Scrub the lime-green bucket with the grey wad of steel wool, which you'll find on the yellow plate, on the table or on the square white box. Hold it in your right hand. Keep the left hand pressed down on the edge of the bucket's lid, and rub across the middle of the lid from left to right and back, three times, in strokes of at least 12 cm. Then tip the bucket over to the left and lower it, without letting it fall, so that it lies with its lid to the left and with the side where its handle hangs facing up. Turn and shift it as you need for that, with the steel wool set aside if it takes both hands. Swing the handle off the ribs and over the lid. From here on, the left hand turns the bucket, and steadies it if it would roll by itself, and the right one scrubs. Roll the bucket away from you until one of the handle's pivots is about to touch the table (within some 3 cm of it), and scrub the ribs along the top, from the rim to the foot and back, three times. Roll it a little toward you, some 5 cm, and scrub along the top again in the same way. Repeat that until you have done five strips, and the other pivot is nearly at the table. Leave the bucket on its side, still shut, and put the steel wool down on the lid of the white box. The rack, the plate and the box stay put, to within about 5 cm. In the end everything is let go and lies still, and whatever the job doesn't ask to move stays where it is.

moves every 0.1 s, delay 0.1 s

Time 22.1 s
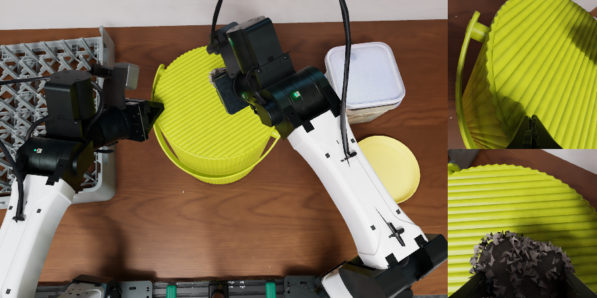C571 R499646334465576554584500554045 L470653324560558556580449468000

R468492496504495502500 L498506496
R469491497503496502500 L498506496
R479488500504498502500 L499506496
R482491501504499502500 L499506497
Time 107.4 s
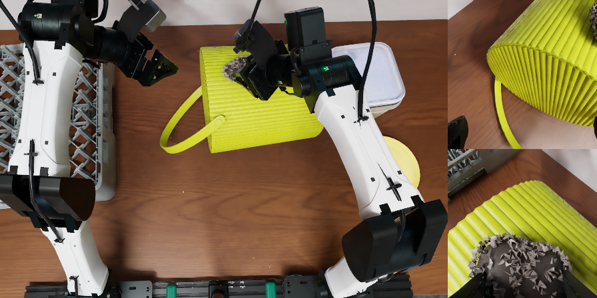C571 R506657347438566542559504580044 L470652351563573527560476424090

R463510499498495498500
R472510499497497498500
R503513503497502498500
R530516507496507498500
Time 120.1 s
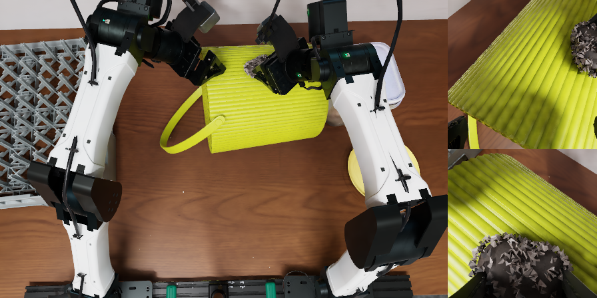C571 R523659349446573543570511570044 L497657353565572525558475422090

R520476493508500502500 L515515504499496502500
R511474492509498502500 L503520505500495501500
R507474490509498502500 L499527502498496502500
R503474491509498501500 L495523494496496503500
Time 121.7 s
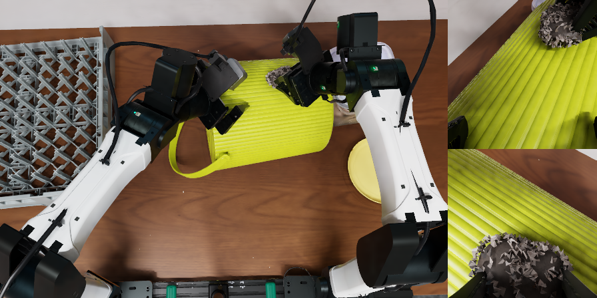C571 R530660343447573543572512568044 L506660336564557551558507419090

R500475495509498501500 L492500493497496505500
R500475496509498501500 L493496495498496504500
R499475497509498501500 L495494496499496503500
R499475497509498501500 L496491497499496502500
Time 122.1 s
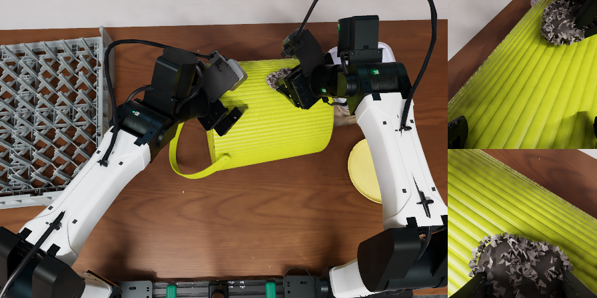C571 R530660342447573543572512568044 L505660335562560550558507419090

R500475496509498501500 L496489497500496502500
R500475496509498501500 L497487498501497501500
R500476497509498501500 L498485499501497500500
R499480499508498502500 L498485499502497500500
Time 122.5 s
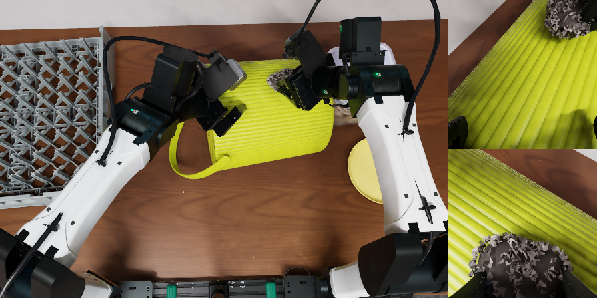C571 R531657341447572546572509569044 L504659334561563549559506419090

R498488499505498502500 L499485500502497500500
R497495500502498502500 L499486500503497500500
R497495500 L500486500503497499500
R498495501 L500487500503497499500
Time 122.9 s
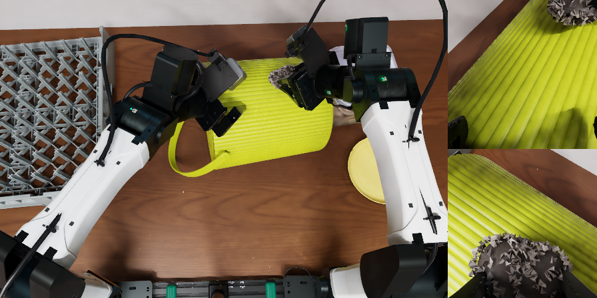C571 R531655341446570547571508570044 L504659334560563549559506419090

R498495501 L500487500503497499500
R499496501 L500487500503498499500
R500496501 L499487500503498499500
R500497500 L499488501502499499500
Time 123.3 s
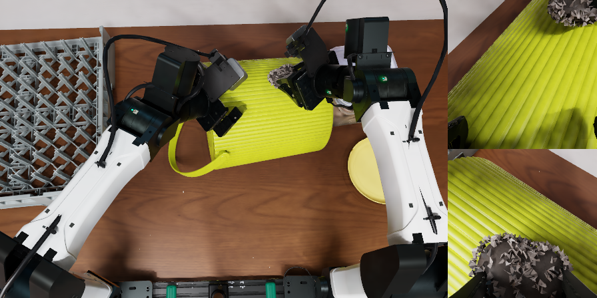C571 R530654341445569547571508570044 L504658334559563550560507421090

R500497501 L499492501
R500497501 L500497500
R500497501
R500497501
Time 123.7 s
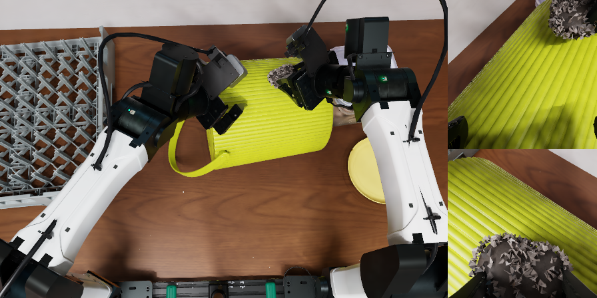C571 R530654341445569547571509570044 L504655334559562552561508421090

R500497501
R500497501
R500497501
hold
hold
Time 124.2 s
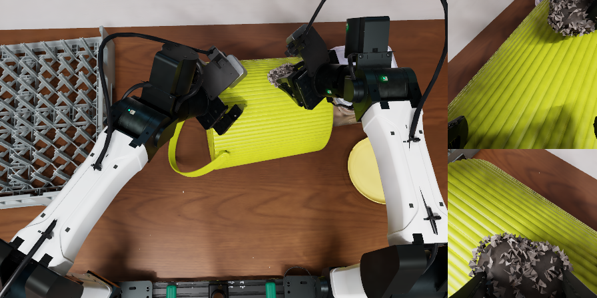C571 R530654341445569547571508570044 L504655334559562552561508421090

hold
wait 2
R488500499500498500500 L486499504495500499500
R475498498500496499500 L471497508490500499500
R466498498501494499500 L463494512487501498500
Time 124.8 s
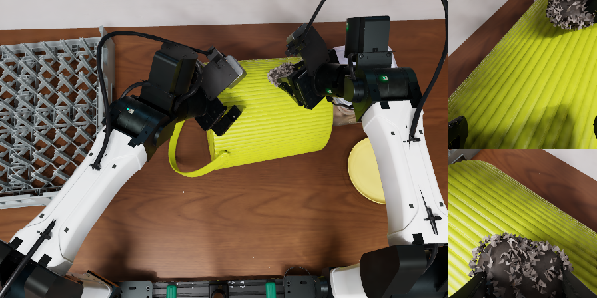C571 R528653341444569547569507572044 L500655334558566548562503422090

R472499499500496500500 L475496512491502497500
R474504499499497500500 L480504511489504497500
R470506499498497499500 L476511510485505498500
R462508498498496499500 L467509515484505498500
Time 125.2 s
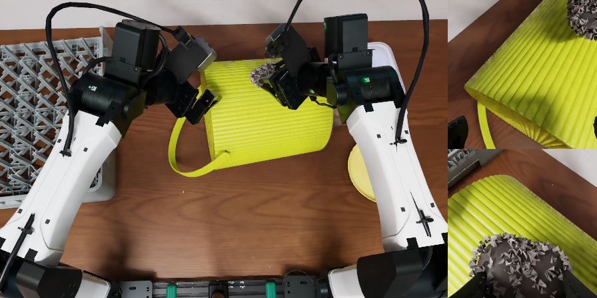C571 R518651339441567545564505577044 L488651336558571540564491424090

R472509500497498499500 L477507514490505497500
R473516501496498499500 L479506513491506497500
R469521501496498499500 L475507511488506497500
R460526500496496499500 L467507517486505496500
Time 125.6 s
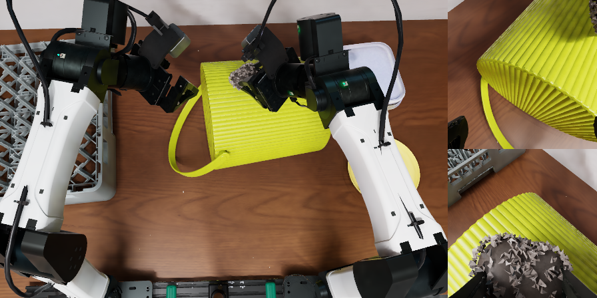C571 R508649338438565543559503581044 L477650338558576529564479426090

R471526499494498498500 L476509517491504496500
R484534500493500498500 L491510513497505496500
R492539502493501497500 L502509505499505497500
R510539502493504497500 L505508503499504497500
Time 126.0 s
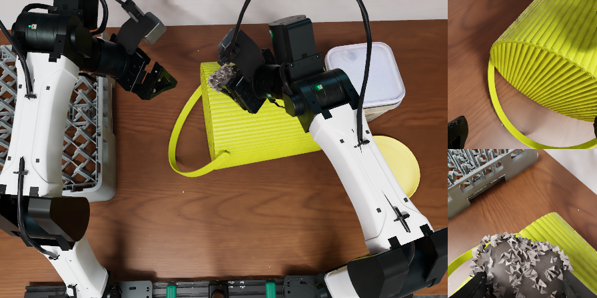C571 R500651338435563542556501583044 L470650341560576524563474427090

R526538501491506497500 L505510502498504498500
R538532502492508498500 L504511502498503498500
R545523504494509499500 L504511503498503498500
R543517501496507499500 L503511503497502498500
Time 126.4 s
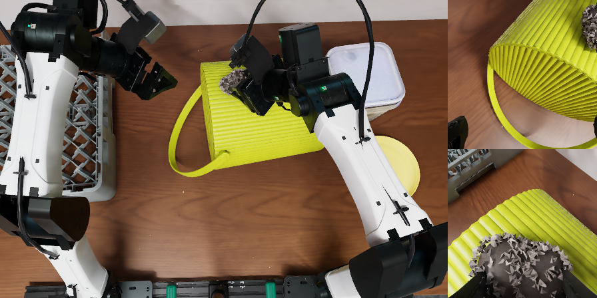C571 R510657340440567544563505578044 L470650341561576524562473426090

R542517499496506499500 L502510502498502499500
R529516496496503500500 L501505501
R529517495495503500500
R532517494494503500500
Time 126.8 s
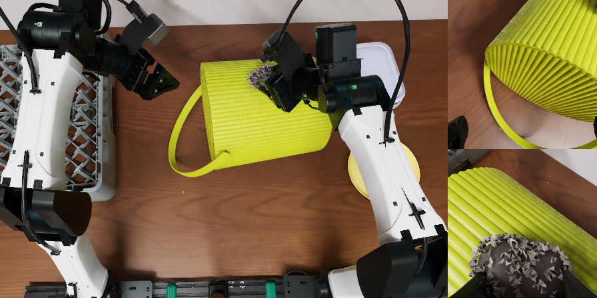C571 R522658342444567549568504573044 L471652342562576521560472425090

R539518496494505500500
R528516495495503500500
R527517495496503501500
R531518495495503501500
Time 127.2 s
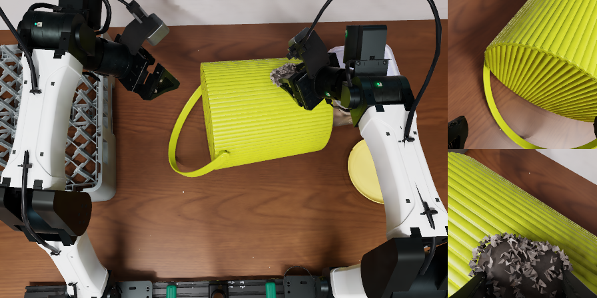C571 R534659344447567552573505568044 L471652342562575521560472425090

R539518496495505501500
R528517496495503501500
R526517497495502501500
R529518498494503501500
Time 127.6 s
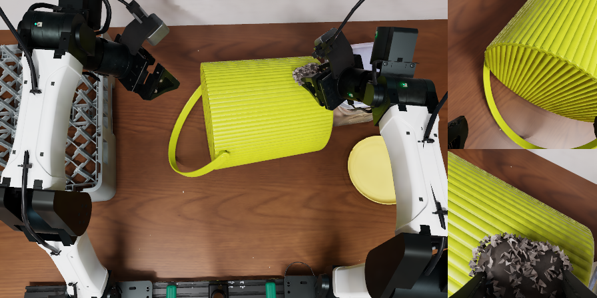C571 R546660345451567555577505563044 L471652342562575521560472425090

R538519501495505501500
R528517503495503501500
R498515500496498502500
R471511498497493502500
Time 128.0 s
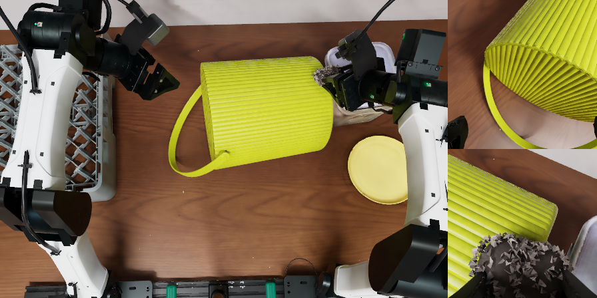C571 R556661345455569557581506558044 L471652342562576521560471425090

R457509495497491502500
R463510494496493502500
R465509492496495502500
R463508491497495501500
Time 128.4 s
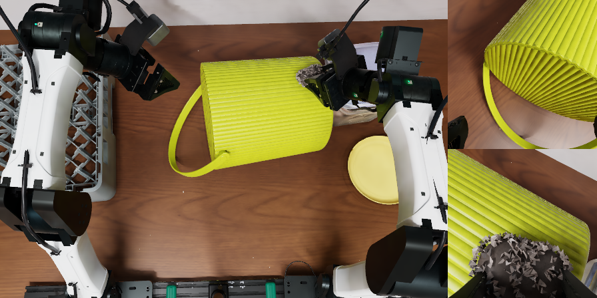C571 R545661345449568553575505566044 L471653342562576521560471425090

R455508490497494501500
R467510491496496501500
R469512491495497500500
R466512491495497500500
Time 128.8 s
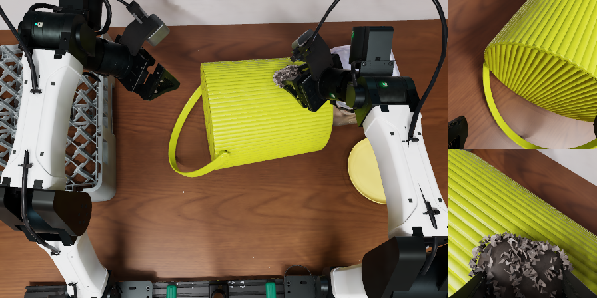C571 R532659343444566550570505571044 L471653342562576521560471425090

R458511490495496499500
R468511491495497500500
R470509493496498499500
R467509494496497499500
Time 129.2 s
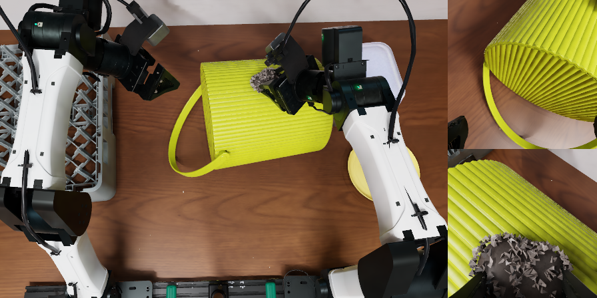C571 R521659341441566546565504576044 L471653342562576521560471425090

R458508492496495499500
R467509495496497499500
R468509498497498499500
R466510500497498499500
